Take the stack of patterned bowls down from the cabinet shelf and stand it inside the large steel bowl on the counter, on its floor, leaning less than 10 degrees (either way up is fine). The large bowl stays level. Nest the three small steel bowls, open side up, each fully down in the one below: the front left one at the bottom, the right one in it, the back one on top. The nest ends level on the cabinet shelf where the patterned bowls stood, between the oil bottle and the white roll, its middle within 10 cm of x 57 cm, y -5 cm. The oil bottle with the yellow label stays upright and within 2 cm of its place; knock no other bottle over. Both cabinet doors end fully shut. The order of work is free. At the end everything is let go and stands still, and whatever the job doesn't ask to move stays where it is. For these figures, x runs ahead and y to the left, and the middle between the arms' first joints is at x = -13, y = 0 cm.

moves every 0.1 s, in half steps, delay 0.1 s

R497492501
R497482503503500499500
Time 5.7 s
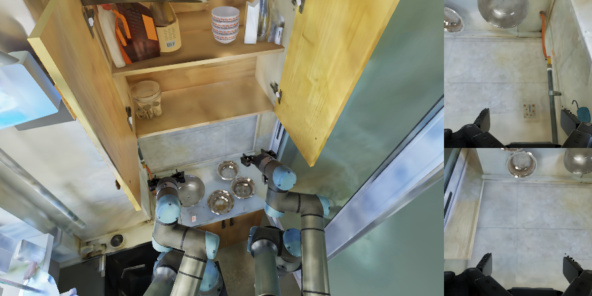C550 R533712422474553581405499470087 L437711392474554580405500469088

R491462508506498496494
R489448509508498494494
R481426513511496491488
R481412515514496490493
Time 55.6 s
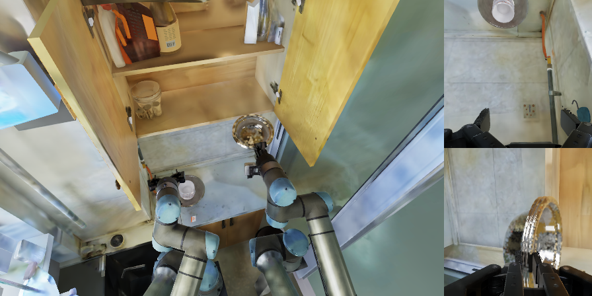C550 R535680410486535593495406535016 L437711392474554580405500469088

R489374509
R484372512
R483372513
R481372513
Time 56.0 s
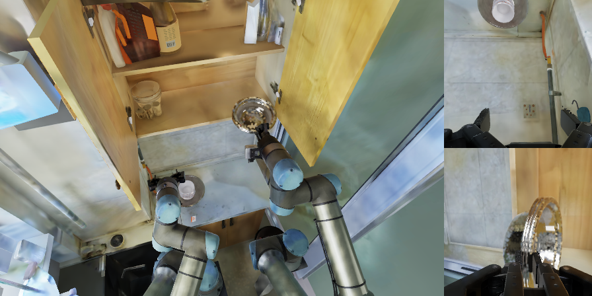C550 R533656411486535592495406535016 L437711392474554580405500469088

R481372513498498499490
R481372513
R481370513
R481372513
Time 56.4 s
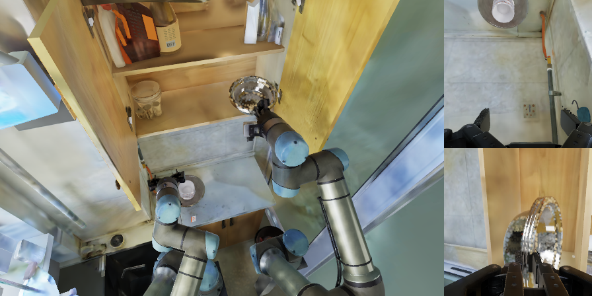C550 R530632413485536592494407535015 L437711392474554580405500469088

R481372513
R483372513
R483382513
R483392513
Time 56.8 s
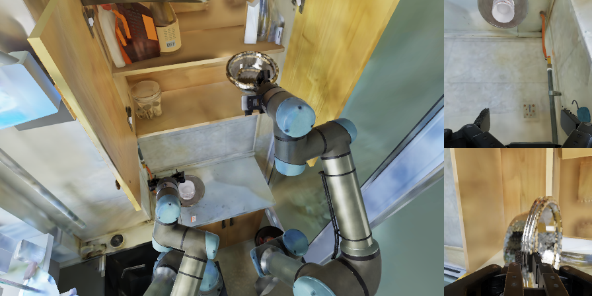C550 R527608415485536592494407535015 L437711392474554580405500469088

R486414510
R489426509
R492452506
R494466504
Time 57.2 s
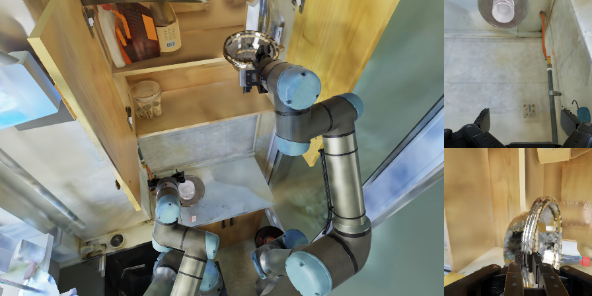C550 R525594417485536592494407535015 L437711392474554580405500469088

R497486503
R497494501
hold
hold
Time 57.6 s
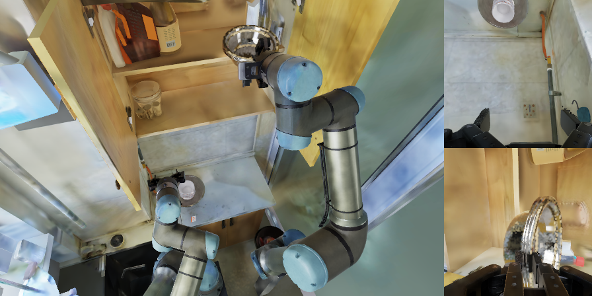C550 R524592417485536592494407535015 L437711392474554580405500469088

hold
hold
R486498523500496500490
R453494575500492500490
R410492641500488500490
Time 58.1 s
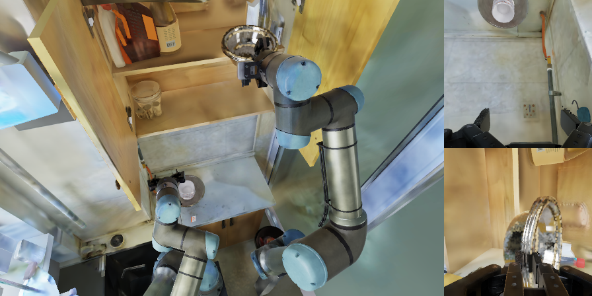C550 R521592421483536592493407535015 L437711392474554580405500469088

R379500690500484500490
R375514705500482500490
R392526684500484500490
R427524628500490500490
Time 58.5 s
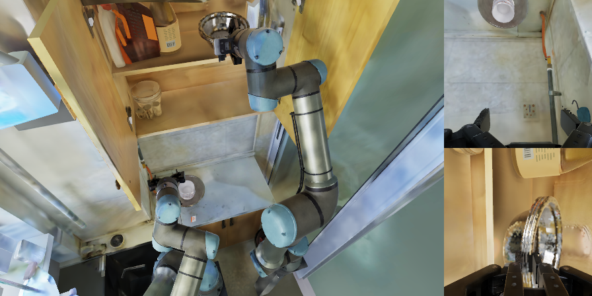C550 R500594457473536589490407535015 L437711392474554580405500469088

R468512559
R493502515
hold
hold
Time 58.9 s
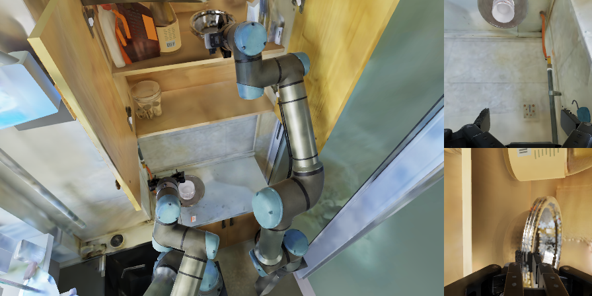C550 R495596464472536589489407535015 L437711392474554580405500469088

R501496498
R501496498
hold
hold
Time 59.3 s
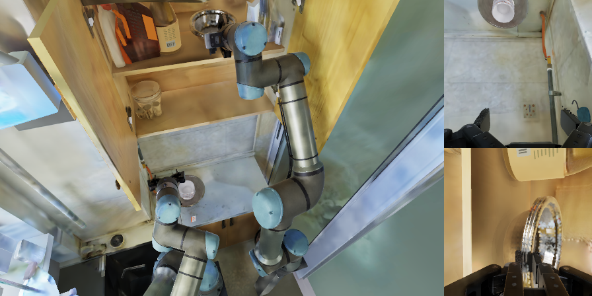C550 R496595464472536589489407534015 L437711392474554580405500469088

hold
R500504500
R500508500
R500516500
R500522500
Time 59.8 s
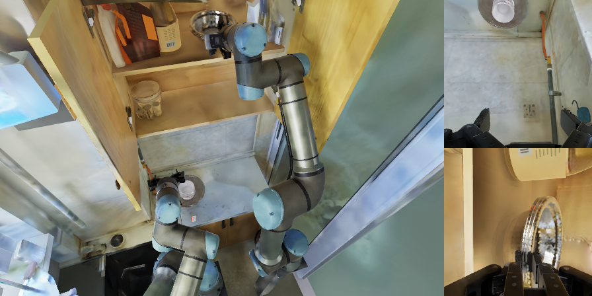C550 R495597464472536589489407534015 L437711392474554580405500469088

R501520498
R501514498
R501506498502500501525
R498502499500500500525
